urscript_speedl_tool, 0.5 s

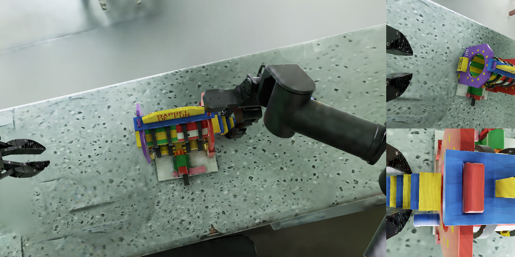R 99 977 333, -27 96 -6, -20 1 98, 50. L -352 806 197, 52 82 23, 40 0 -91, 27. Camera 1018, 0 95 31, 100 0 0

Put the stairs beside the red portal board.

speedl(in_tool([-0.005, 0.000, 0.017, 0.00, 0.00, 0.00]), a=5) # right
rq_move(238) # right
speedl(in_tool([0.000, 0.000, 0.000, 0.00, 0.00, 0.00]), a=5) # left
rq_move(186) # left
